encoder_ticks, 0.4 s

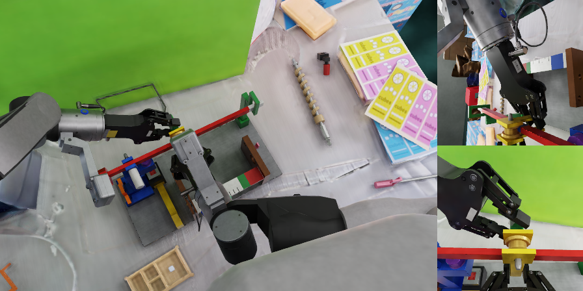R joints 18 17 -75 -100 49 11 -68, 400 46 143, 85 13 -51, 15 -99 0, 16. L joints -82 33 129 -60 39 -53 36, 431 57 194, -11 -87 -49, -8 50 -86, 25. Camera 117 64 928, 32 -11 -94, -32 -95 0
2251,2246,1198,909,2602,2177,1272,16,1109,2420,3519,1361,2491,1446,2454,25

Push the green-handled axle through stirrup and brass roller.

2251,2245,1201,907,2607,2182,1272,28,1110,2421,3519,1362,2491,1448,2453,26
